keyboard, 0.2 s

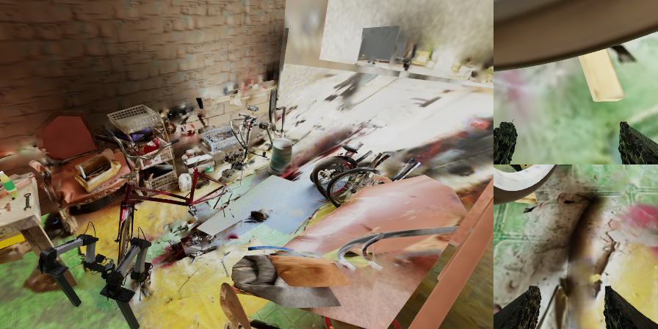R -847 1828 1188, -47 68 56, 77 1 64, 45. L -1167 2012 1311, 59 79 16, 28 -1 -96, 70. Camera 1269, 0 55 83, 100 0 0

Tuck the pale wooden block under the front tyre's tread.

R> x1 L> d6 f6 w2 x1
